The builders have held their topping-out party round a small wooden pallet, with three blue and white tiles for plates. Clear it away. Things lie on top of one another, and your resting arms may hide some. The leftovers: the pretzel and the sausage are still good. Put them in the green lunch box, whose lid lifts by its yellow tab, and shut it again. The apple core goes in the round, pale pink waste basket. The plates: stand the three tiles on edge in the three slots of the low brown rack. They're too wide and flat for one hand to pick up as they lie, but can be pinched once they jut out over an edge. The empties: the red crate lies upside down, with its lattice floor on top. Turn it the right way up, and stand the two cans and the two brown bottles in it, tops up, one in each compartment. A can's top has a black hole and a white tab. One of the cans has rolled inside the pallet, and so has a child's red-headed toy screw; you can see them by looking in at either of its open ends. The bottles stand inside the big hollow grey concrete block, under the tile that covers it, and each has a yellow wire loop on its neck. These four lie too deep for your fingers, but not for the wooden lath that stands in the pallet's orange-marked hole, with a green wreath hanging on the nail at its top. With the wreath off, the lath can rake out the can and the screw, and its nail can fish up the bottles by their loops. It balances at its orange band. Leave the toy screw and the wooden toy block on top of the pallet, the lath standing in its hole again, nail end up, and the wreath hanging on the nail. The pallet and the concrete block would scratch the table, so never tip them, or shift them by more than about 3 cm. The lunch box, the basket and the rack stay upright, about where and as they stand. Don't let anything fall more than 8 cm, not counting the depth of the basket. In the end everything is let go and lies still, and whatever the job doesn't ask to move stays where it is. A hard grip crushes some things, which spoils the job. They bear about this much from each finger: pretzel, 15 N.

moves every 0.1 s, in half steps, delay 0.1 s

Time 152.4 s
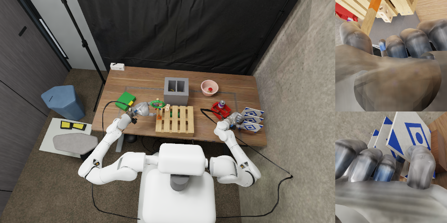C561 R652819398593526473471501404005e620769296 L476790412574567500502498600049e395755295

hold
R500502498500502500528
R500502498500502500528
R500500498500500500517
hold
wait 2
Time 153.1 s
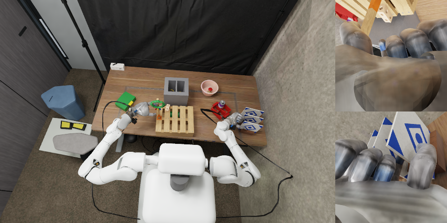C561 R652819397593526472471501404029e620770296 L476790412574567500502498600049e396755295

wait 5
L510510500500500498491
L520520499500500498491
L518518499
L516514501
L514514503
L516516501
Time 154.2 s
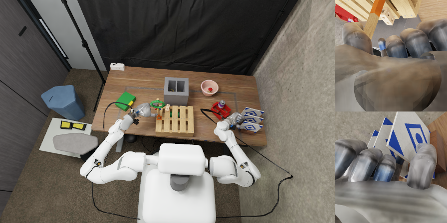C561 R652819397593526472471501404029e620770296 L481794412574567500502498600040e397757296

L514514501
L512512501
L512512501
L512512501
L512510499
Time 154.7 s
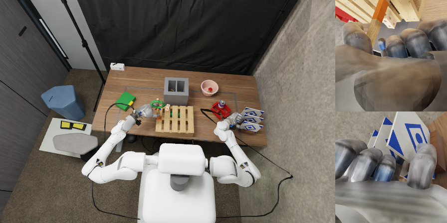C561 R652819397593526472471501404029e620770296 L483797412574567500502498600040e398759297

L508506500
L504502502
L502500502
hold
hold
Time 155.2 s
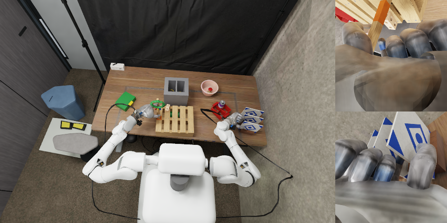C561 R652819397593526472471501404029e620770296 L484798412575567500502498600040e399760297

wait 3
L500500500500502500461
L500500500500502500461
L500500500500500500491
L500500498500500500491
L500500498500500500491
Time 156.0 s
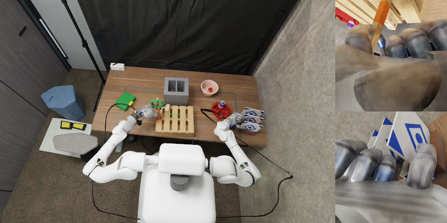C561 R652819397593526472471501404029e620770296 L484798412575567500502498600012e399760297

hold
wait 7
R480490507 L500498500
R461478514 L502496502
R439472519501496514500 L502492502
R431470517499492526500e482516499 L504486502
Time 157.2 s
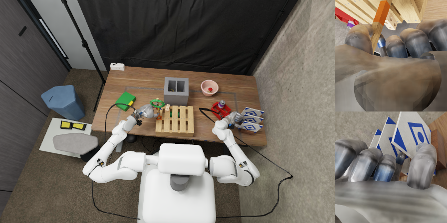C561 R645817399592529473472498404029e619771297 L484798412574567499502499600012e399759297

R457470514503494518500e478520493 L504486502
R468478506503494522500 L502478502
R464486502498490532500 L502472502
R462476506500488536500 L502468502
R468470506502490534500 L502468500
